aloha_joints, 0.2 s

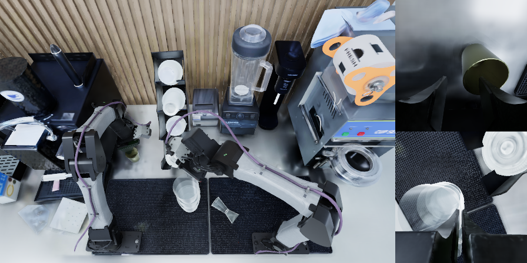R joints 56 89 83 -47 -10 -6, 194 20 216, 18 58 -79, 92 -39 -8, 4. L joints 3 125 101 -72 17 87, 389 312 56, -11 -30 -95, -99 -10 14, 45. Camera -96 -33 920, 55 3 -83, 1 -100 -3
[0.049, 2.188, 1.754, -1.260, 0.297, 1.517, 0.51, 0.972, 1.551, 1.441, -0.821, -0.177, -0.112, 0.04]

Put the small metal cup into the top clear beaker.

[0.031, 2.176, 1.734, -1.232, 0.299, 1.509, 0.46, 0.985, 1.527, 1.357, -0.744, -0.171, -0.121, 0.00]
